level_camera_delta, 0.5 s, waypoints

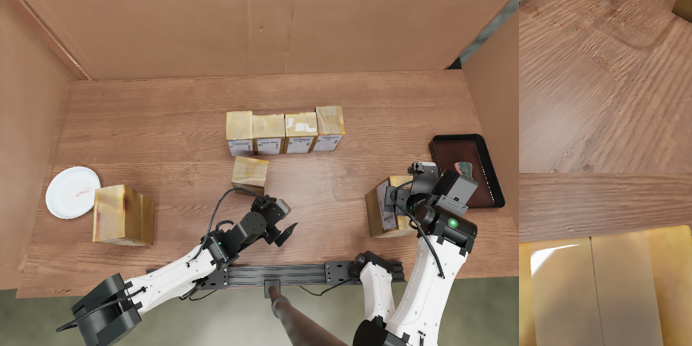R 395 711 179, 21 85 48, 98 -17 -12, 93. L 62 785 143, 72 51 48, 61 -11 -79, 93. Camera 908, -1 95 32, 100 1 0

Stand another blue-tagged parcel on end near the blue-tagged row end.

R498520517501483520501 L500500500500500500501
